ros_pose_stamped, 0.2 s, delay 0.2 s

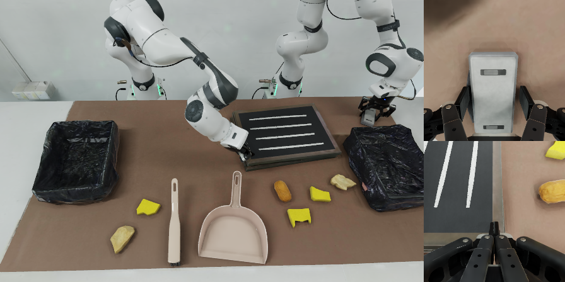R 563 109 94, -8 61 -79, 99 12 0, 1. L 303 720 12, 0 0 -100, -47 -88 0, 67. Camera 1092 -55 889, -60 1 -80, 2 100 0
right_pose: {position: {x: 0.5627, y: 0.1092, z: 0.0945}, orientation: {x: -0.628, y: -0.708, z: -0.215, w: 0.243}}
right_gripper: {position: 0.0006}
left_pose: {position: {x: 0.3027, y: 0.7201, z: 0.0124}, orientation: {x: 0.970, y: -0.241, z: 0.000, w: 0.001}}
left_gripper: {position: 0.0672}

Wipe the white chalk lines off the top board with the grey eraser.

right_pose: {position: {x: 0.5627, y: 0.1092, z: 0.0944}, orientation: {x: -0.628, y: -0.708, z: -0.215, w: 0.243}}
right_gripper: {position: 0.0002}
left_pose: {position: {x: 0.3012, y: 0.7213, z: 0.0144}, orientation: {x: 0.972, y: -0.237, z: 0.000, w: 0.001}}
left_gripper: {position: 0.0578}
